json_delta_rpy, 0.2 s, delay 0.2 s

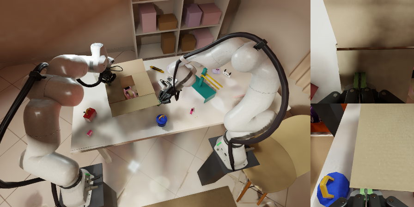R 367 -95 117, -25 74 -62, 97 19 -17, 0. L 613 225 141, 0 1 -100, 9 -100 0, 0. Camera -306 84 1084, 57 -13 -81, -23 -97 0

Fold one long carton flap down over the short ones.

{"right": {"position": {"x": 7.9, "y": 1.3, "z": 17.6}}}
